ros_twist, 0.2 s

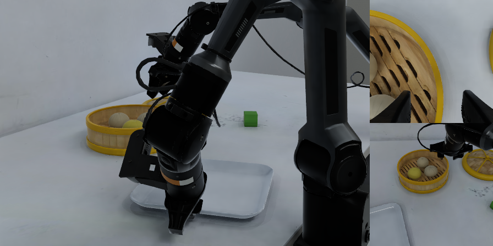R 520 -18 101, 51 5 -86, 0 -100 -5, 41. L 204 349 24, 27 -58 -77, -24 74 -63, 17. Camera -192 984 387, 51 -81 -29, -85 -53 0

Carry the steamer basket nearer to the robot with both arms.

right_twist: {linear: {x: 0.000, y: 0.000, z: 0.000}, angular: {x: 0.00, y: 0.00, z: 0.00}}
right_gripper: {position: 0.040}
left_twist: {linear: {x: 0.000, y: 0.000, z: 0.000}, angular: {x: 0.02, y: 0.00, z: 0.00}}
left_gripper: {position: 0.024}
